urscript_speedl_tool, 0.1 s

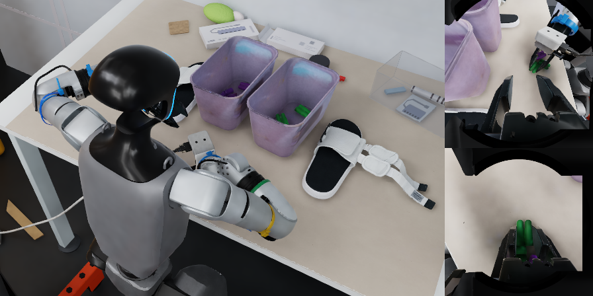R -54 919 774, -26 72 64, 92 -1 39, 25. L -103 816 850, 73 58 -36, -44 -1 -90, 41. Camera 929, 0 74 68, 100 0 0

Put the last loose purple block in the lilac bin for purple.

speedl(in_tool([0.017, 0.017, 0.003, -0.07, 0.07, -0.01]), a=5) # right
rq_move(255) # right
speedl(in_tool([0.000, 0.000, 0.000, 0.00, 0.00, 0.00]), a=5) # left
rq_move(124) # left
